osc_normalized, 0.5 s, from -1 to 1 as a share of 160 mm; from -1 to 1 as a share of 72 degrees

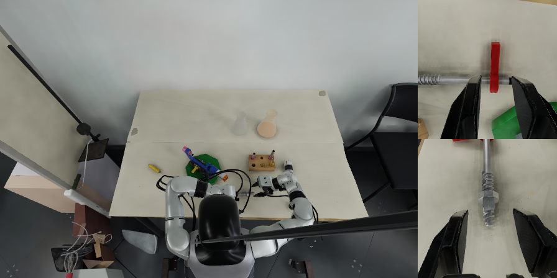R 249 -177 39, -5 77 -64, 100 6 -1, 41. L 203 -41 56, 13 3 -99, -6 100 2, 27. Camera -96 17 1053, 53 1 -85, -3 -100 -3

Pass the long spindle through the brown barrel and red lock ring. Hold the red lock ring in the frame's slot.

[-0.006, 0.116, -0.097, 0.000, 0.000, 0.001, 0.01, 0.025, 0.005, -0.139, 0.008, 0.026, 0.005, 0.33]
